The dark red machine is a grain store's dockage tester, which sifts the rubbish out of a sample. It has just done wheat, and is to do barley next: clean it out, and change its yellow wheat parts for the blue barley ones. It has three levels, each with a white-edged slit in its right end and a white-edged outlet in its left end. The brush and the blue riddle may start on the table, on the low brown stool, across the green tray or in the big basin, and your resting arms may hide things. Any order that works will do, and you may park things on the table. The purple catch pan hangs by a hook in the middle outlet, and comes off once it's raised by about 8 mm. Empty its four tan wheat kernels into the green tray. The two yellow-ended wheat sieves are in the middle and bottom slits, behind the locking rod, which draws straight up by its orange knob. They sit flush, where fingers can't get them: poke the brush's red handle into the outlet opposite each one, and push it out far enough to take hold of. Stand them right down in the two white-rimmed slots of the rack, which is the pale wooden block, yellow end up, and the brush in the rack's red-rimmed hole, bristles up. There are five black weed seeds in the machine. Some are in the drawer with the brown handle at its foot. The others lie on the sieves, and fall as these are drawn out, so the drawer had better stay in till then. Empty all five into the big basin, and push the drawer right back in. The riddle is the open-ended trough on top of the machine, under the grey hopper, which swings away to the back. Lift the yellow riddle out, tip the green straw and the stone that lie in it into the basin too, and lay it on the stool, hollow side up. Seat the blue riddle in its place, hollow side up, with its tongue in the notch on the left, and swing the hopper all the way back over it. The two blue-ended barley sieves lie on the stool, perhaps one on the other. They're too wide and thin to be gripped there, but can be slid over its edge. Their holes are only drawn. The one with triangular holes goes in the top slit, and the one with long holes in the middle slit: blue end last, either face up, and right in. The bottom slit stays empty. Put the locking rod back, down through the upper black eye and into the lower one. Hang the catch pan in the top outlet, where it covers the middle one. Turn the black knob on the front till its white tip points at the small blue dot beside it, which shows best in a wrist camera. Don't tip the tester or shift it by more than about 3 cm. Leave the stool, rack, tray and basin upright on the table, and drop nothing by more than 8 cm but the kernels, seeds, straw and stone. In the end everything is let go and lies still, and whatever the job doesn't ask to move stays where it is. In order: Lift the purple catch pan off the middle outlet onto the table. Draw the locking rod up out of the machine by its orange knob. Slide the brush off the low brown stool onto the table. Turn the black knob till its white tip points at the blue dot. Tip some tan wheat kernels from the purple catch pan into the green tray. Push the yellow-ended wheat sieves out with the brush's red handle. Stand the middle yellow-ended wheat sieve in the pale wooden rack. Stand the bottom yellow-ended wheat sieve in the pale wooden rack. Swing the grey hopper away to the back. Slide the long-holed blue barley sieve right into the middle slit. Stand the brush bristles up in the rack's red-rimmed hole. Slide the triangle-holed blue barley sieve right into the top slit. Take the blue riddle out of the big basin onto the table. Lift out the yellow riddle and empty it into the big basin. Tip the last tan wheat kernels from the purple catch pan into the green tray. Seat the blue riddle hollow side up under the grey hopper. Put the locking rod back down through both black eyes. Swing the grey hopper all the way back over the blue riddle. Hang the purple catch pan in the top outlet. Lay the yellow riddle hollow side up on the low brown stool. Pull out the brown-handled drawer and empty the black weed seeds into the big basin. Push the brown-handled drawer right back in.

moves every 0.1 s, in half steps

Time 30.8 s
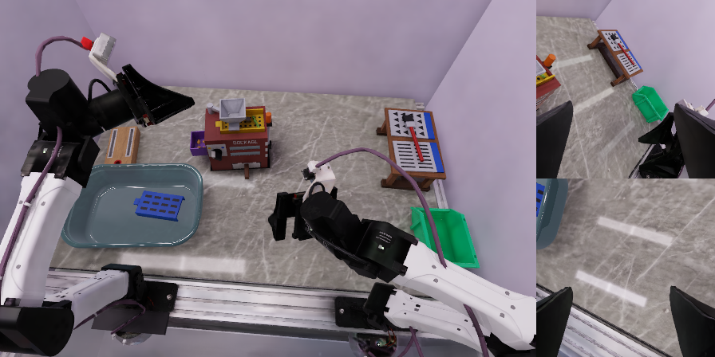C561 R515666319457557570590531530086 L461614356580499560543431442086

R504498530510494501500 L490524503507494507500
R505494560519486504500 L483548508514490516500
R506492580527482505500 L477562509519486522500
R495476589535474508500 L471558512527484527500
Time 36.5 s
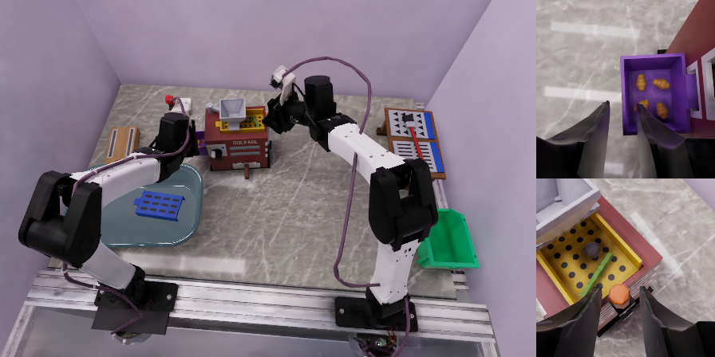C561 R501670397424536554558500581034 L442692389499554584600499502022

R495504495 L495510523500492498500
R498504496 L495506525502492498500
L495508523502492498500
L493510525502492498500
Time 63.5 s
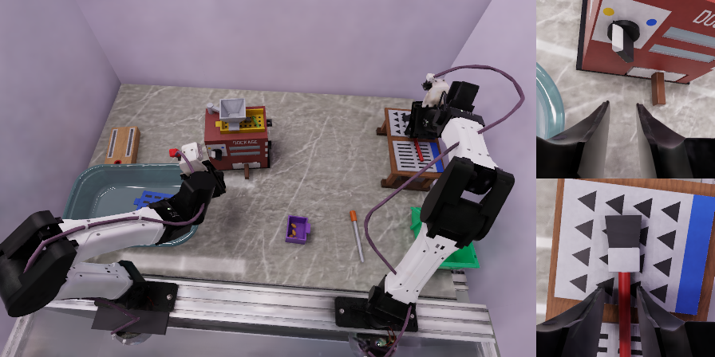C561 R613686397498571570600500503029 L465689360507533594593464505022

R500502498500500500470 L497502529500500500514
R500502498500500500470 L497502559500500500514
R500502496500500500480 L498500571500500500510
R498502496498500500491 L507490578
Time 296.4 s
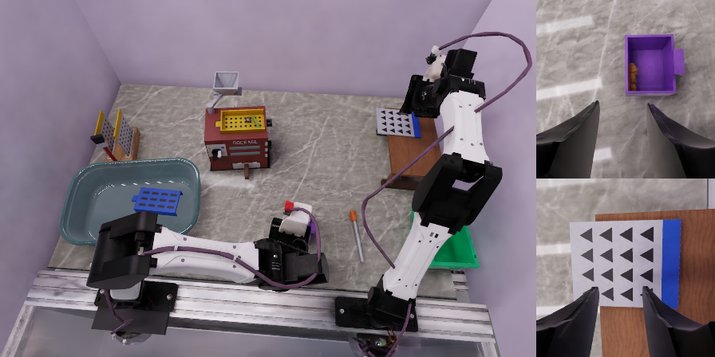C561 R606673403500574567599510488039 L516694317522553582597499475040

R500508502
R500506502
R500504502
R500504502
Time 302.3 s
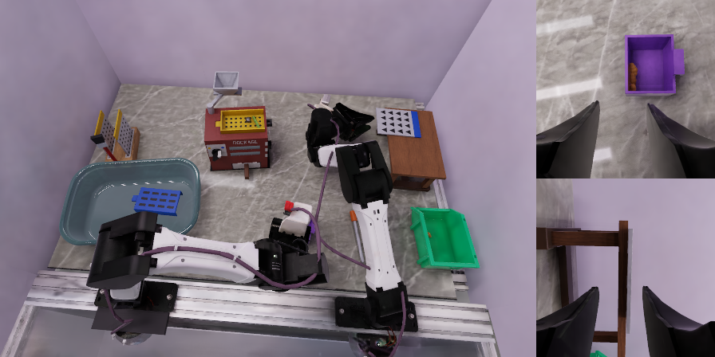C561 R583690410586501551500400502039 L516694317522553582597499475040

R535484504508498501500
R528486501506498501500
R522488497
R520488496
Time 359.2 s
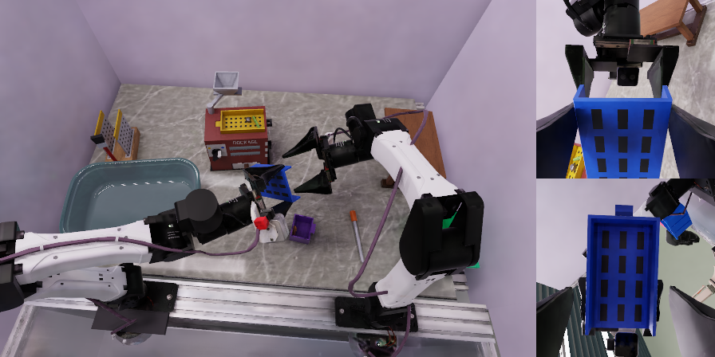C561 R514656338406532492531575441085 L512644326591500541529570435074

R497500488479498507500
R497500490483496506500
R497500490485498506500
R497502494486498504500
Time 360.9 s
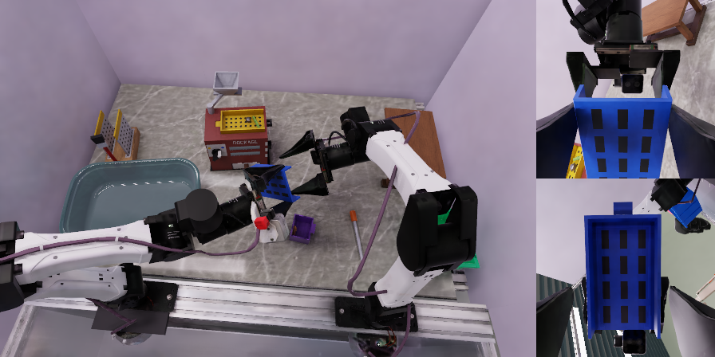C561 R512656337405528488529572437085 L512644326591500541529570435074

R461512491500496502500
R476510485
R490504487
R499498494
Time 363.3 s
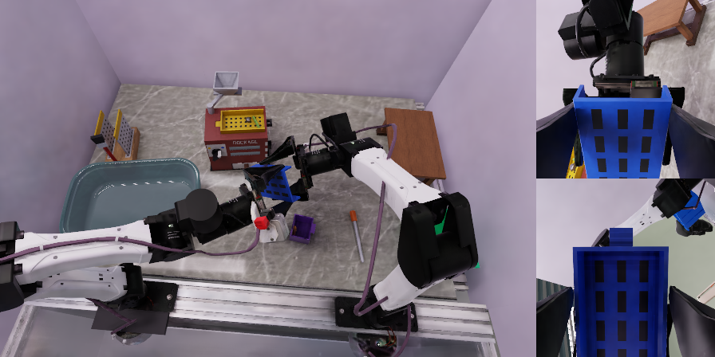C561 R502659335405527487529572437085 L512644326591500541529570435074

hold
hold
hold
hold
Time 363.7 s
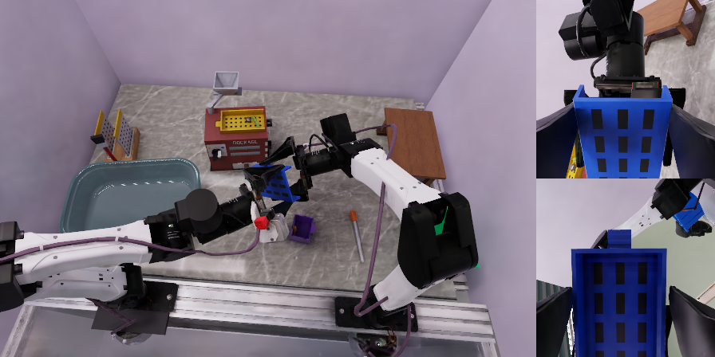C561 R501659335405527487529572437085 L512644326591500541529570435074

R500498500500498502460
R500498500500498502460
R500498500500498500460
R500498500500498500460
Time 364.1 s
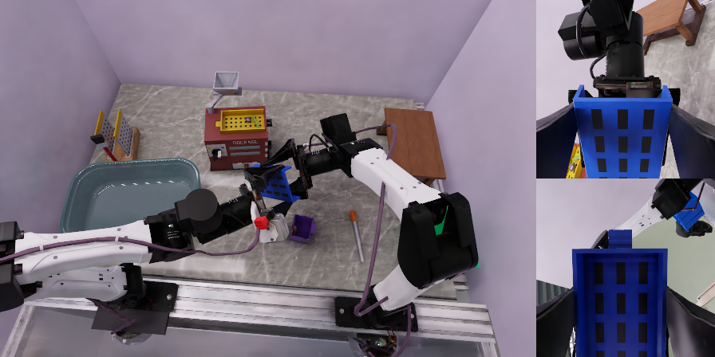C561 R501659335405527487529572436074 L512644326591500541529570435074

R500498500500498500460
R500498500500498502460
hold
hold
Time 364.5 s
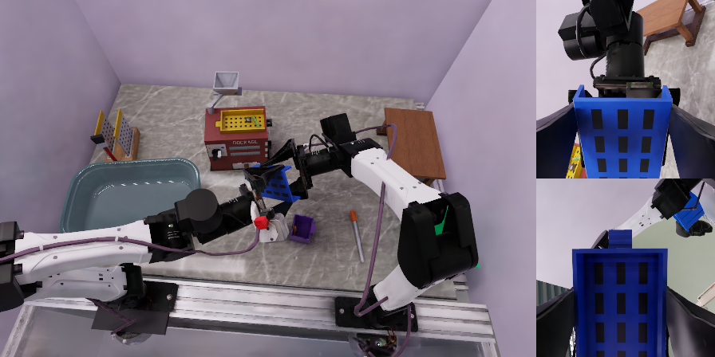C561 R501659335405527487529571436074 L512644326591500541529570435074

hold
hold
hold
hold
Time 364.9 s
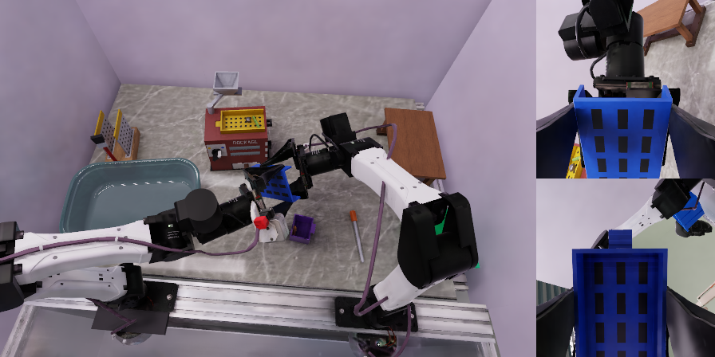C561 R501659335405528487529571436074 L512644326591500541529570435074

hold
L500502500502500500514
L500502500502500500513
L500502500500500500513
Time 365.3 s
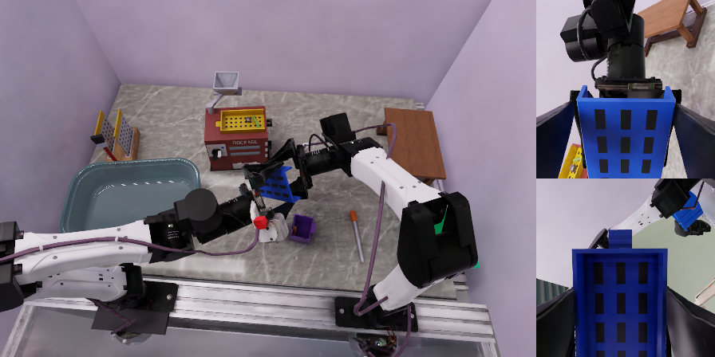C561 R501659335405527486529572438074 L512643326591499541530570435085

L500506500
L500508500
L500508500
L500508500
L500508500
L500508500
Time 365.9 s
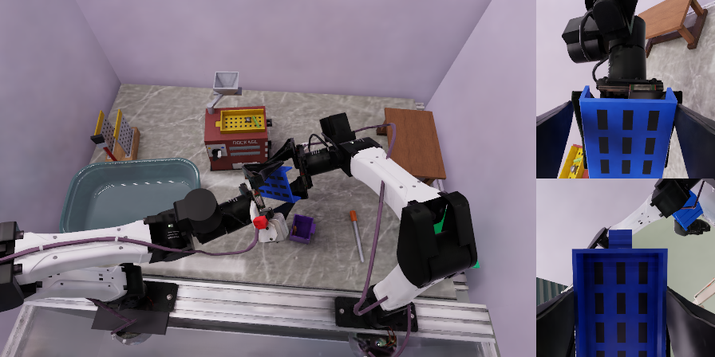C561 R501659335405526486529573438074 L512643326591499541530570435086

L472508487
L447508474
L421512461
L431520464
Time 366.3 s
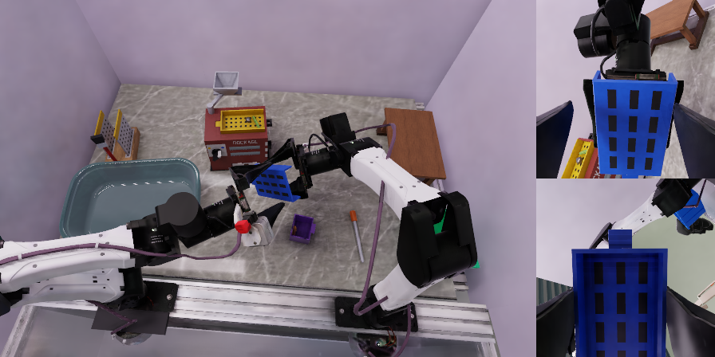C561 R501659335405526486529572436074 L504639323591495541533569436086

L428526472495496507500
L431544478489492511500
L421558479484488516500
R500514496510502487490 L417550500475478511500
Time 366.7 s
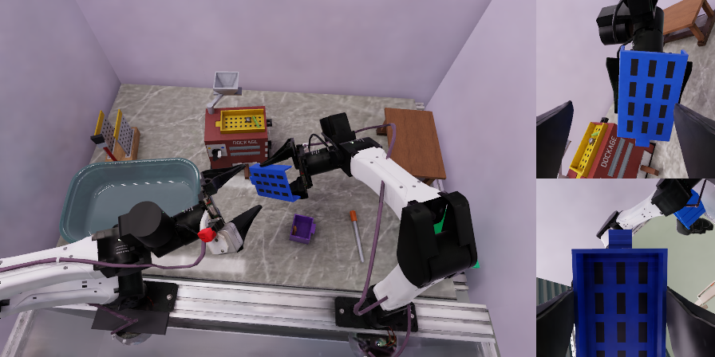C561 R501659335405526486529572437074 L492636319589491544538568437086

R497526492521502475490 L420544524464468506500
R495538489530502462490 L429550547456460505500
R494540487535502456490 L432552556452454504500
R496538484539504453490 L433538566453452498500
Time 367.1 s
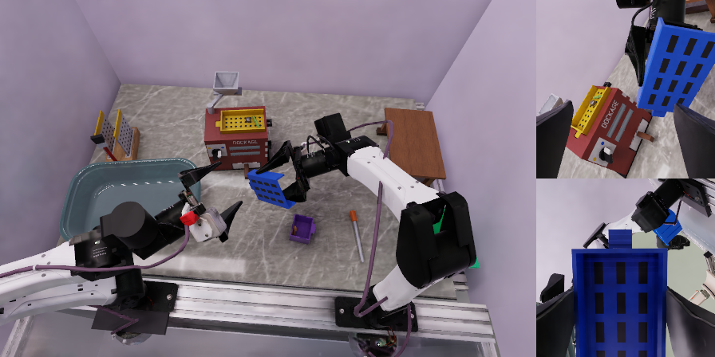C561 R500664334409540488539573444074 L482639325581498559549558435086

R500536486540504451490 L437524566455452491500
R502532486544504450490 L446526573456452489500
R503532490544506450490 L459532575456452487500
R505534493544506450490 L472546582456454489500
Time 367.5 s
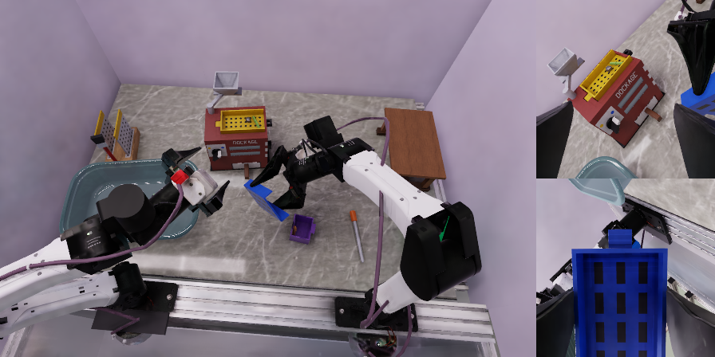C561 R498670331420559496555572457074 L473639336565504576567544440086

R508534497544508450490 L478550585456454487500
R510536499544508450490 L484552588458454485500
R512538499542508451490 L488550588460456485500
R516528502534508462490 L491530559472466483500
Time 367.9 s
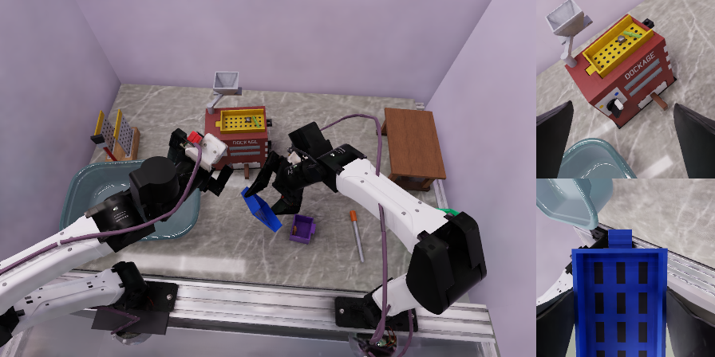C561 R497674329433574507569566470074 L471647350547518586581531450086

R519530504534510462490 L491526561472466483500
R521532506535510459490 L492530563472464483500
R521526504530508464490 L493526557476468487500
R518528500532508462490 L490538564473464489500
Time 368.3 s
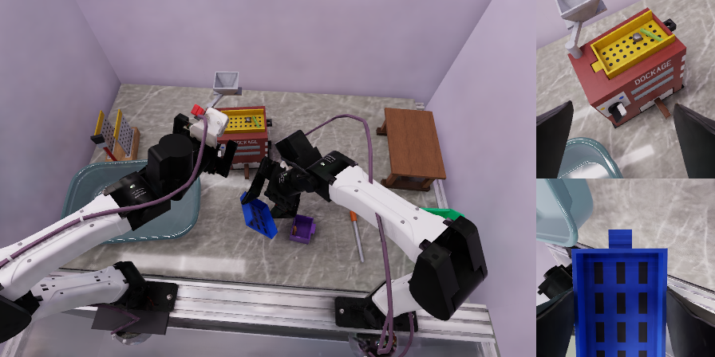C561 R496678328444581517578559477074 L471649359535525590589520459086

R523530503535510459490 L488544564470462487500
R523524503530510466490 L489530556474468489500
R522526501534508464490 L487538562473464489500
R525526507536510461490 L485544562469462490500
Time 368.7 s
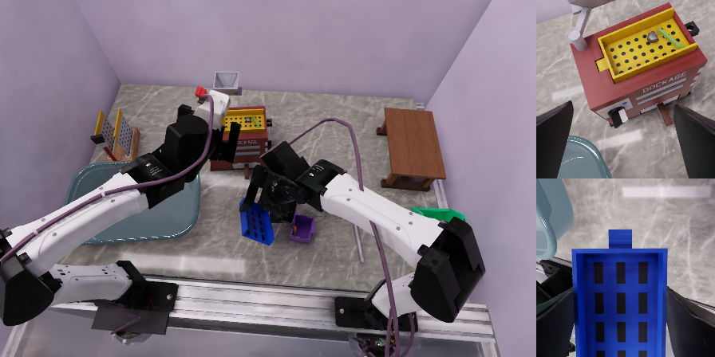C561 R495682326455586525586549484074 L470653369524533591595511471086

R526522511532512466490 L488534552475468491500
R523524509534510464490 L485544558471464491500
R528530513538514461490 L481550559469460492500
R528530513532514464490 L486538550473466491500
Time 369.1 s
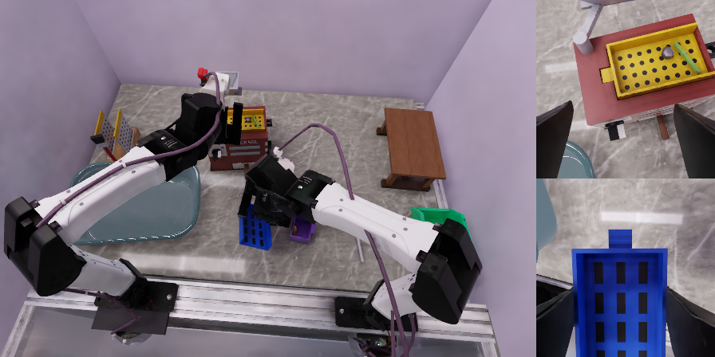C561 R495684324466587536592539491074 L470656380512542590599503485086

R527538511534514462490 L483546556471462491500
R528544517535516459490 L478556553467460492500
R528542519532516462490 L481542545473466495500
R526550515535514459490 L481540524480474498500
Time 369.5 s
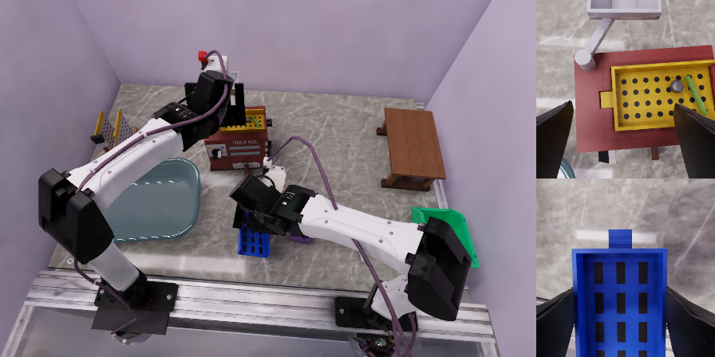C561 R494689322478586546596527496074 L470659390502551586600497499086

R526552519539516459490 L479538494484484504500
R526566517545516454490 L486522486488490503500
R524572517547514456490 L489516491492492503500
R525558523542514465490 L489512493494492503500
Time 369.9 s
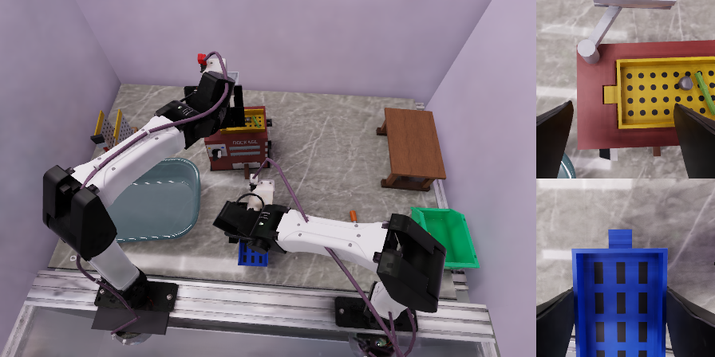C561 R494700319494583555600509498074 L469662389500554584600496502086

R526544531537514475490 L489510495495492505500
R522528536532514484490 L491510495497494504500
R520524534529512488490 L494508499496496502500
R521524526525510489490 L498510498
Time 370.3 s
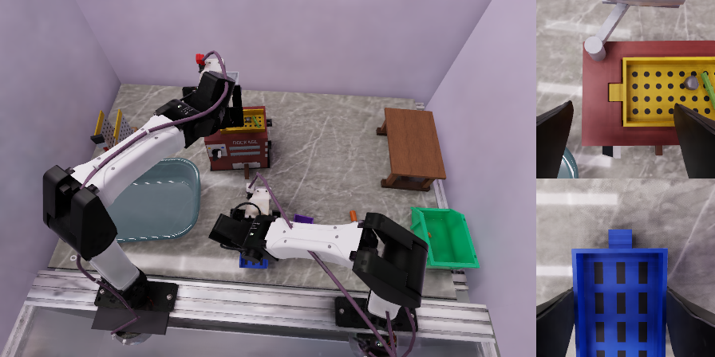C561 R495706321500579561600503497074 L467662389497555583600497505086

R521520522523510489490 L500510498
R521514522521510491490 L502506500
R521512524521508491490
R523514521519508492490
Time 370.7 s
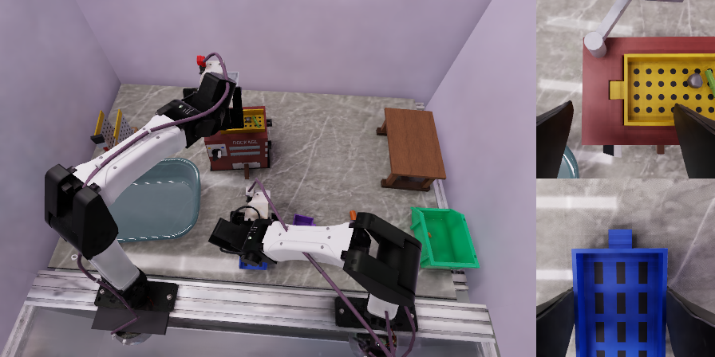C561 R495709321500578562600503496074 L467663389497556583600498505086

R523514521519508492490
R523514521519508490490
R523508521519508490490
R524504519517508490490
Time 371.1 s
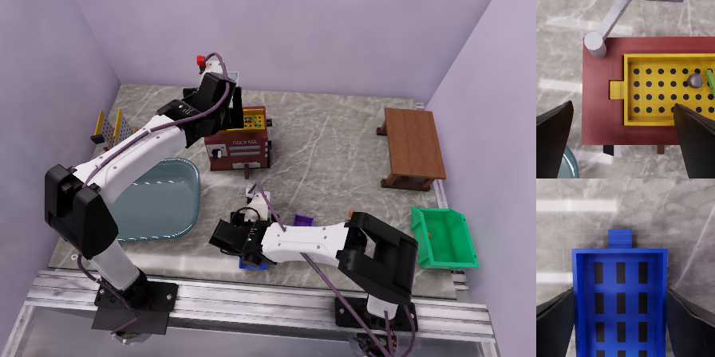C561 R494711321500577563600503496074 L467663389497556583600498505086

R524504517515508490490
R526504515515506490490
R526504515515506490490
R526504515515506490490
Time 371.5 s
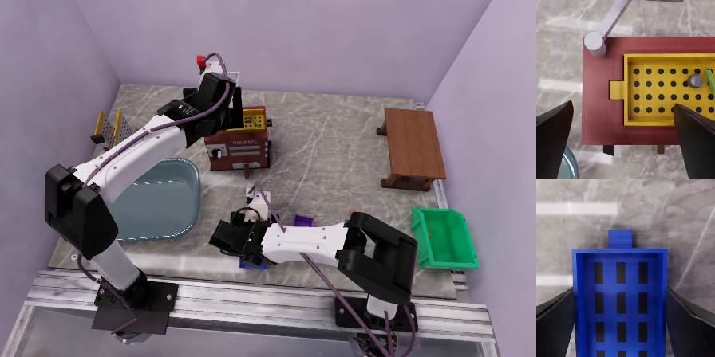C561 R495711322501576565600503496074 L467663389497556583600498505086

R524502513513506490490
R522502512509506491490
R517500508507504493490
R513500505503502496490
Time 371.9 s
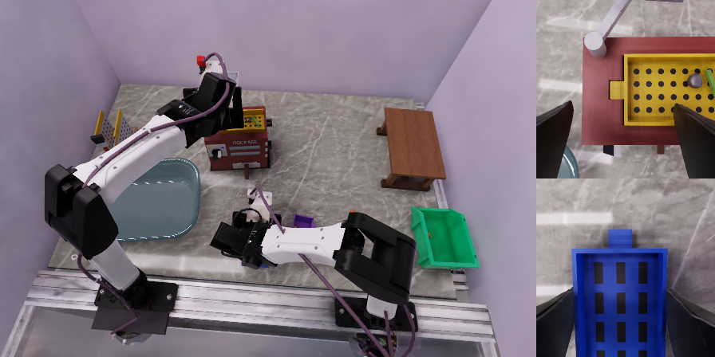C561 R497712323504573568600500494074 L467663389497556583600498505086

R508498501
R504498500
R504498500
hold
R502498500
R502498498
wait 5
R500498500500500500514 L500500500500500500460
